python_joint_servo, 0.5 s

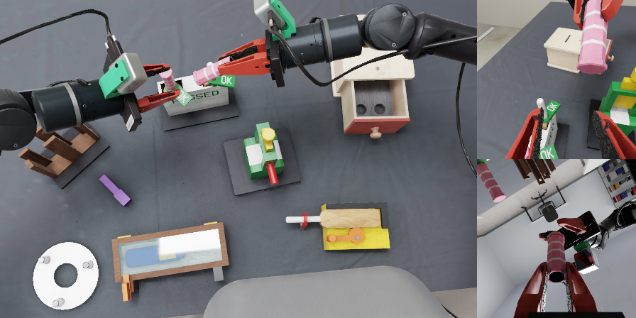R joints 38 152 -85 58 -26 -34, 485 45 340, 1 98 -21, -87 11 48, 20. L joints -38 125 -67 -27 25 39, 485 146 303, 30 -86 -41, -95 -29 -8, 38. Camera 211 64 921, 22 -3 -98, -12 -99 0
right.servo_j([0.665, 2.645, -1.477, 1.004, -0.450, -0.589])
right.gripper.move(0.020)
left.servo_j([-0.662, 2.177, -1.178, -0.467, 0.443, 0.679])
left.gripper.move(0.038)

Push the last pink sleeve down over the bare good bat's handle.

right.gripper.move(0.000)
left.servo_j([-0.754, 2.146, -1.090, -0.525, 0.437, 0.729])
